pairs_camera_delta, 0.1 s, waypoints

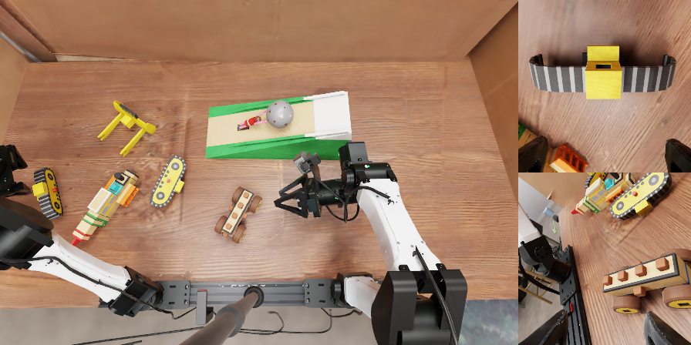R 53 61 684, -92 15 36, 27 -41 87, 43. L -605 17 748, 0 29 96, -41 -87 26, 72. Camera 850, 0 -33 -95

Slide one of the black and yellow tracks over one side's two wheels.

R: position x=+2 y=+4 z=+4 rotation rx=-2.0 ry=-0.5 rz=+0.5 grip=+1 | L: position x=-5 y=+8 z=+10 rotation rx=-2.3 ry=-0.4 rz=+0.1 grip=+1
